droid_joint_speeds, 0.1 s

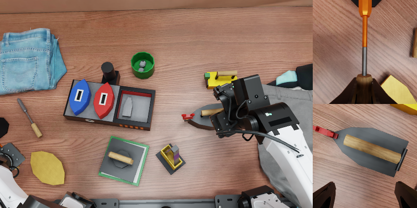R joints 14 70 55 -57 -5 -11, 247 -173 149, 30 14 -94, 43 -90 0, 67. L joints 59 72 41 -35 5 16, 158 473 86, 29 29 -91, 67 -74 -2, 16. Camera 25 31 893, 34 -1 -94, -3 -100 0

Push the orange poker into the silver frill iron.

[0.00, 0.00, 0.00, 0.00, 0.00, 0.00, 0.28, -0.02, 0.07, -0.04, 0.21, 0.01, 0.00, 0.88]
